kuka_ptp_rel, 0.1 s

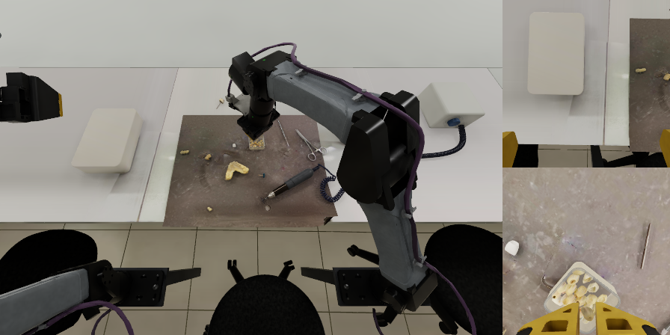R joints 36 139 123 -67 0 -8, 408 -14 48, 11 8 -99, 69 -72 2, 6. L joints 14 77 98 -83 6 11, 274 361 309, 48 1 -88, 3 -100 0, 93. Camera 55 0 555, 42 0 -91, 0 -100 0

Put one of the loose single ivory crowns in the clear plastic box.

R: PTP_REL {A1 0.00, A2 0.12, A3 0.16, A4 -0.05, A5 0.00, A6 0.00}
R: GRIP(0.0)
